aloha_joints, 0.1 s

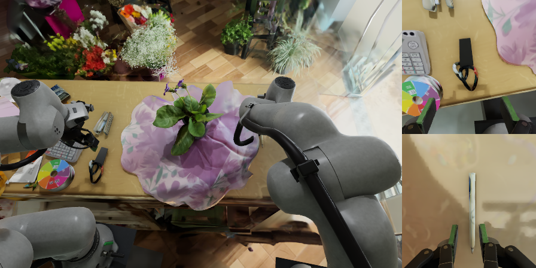R joints 50 37 -32 -112 32 141 -10, 581 -199 35, 0 1 -100, 16 -99 -1, 30. L joints 20 -28 -1 -166 -1 137 24, 313 489 172, -1 0 -100, -5 -100 0, 86. Camera 11 -18 976, 47 9 -88, 18 -98 0
[0.342, -0.496, -0.021, -2.889, -0.013, 2.391, 0.421, 1.00, 0.865, 0.654, -0.564, -1.963, 0.556, 2.464, -0.173, 0.35]

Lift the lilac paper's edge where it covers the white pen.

[0.342, -0.496, -0.021, -2.889, -0.013, 2.391, 0.421, 1.00, 0.867, 0.653, -0.567, -1.964, 0.555, 2.465, -0.171, 0.35]
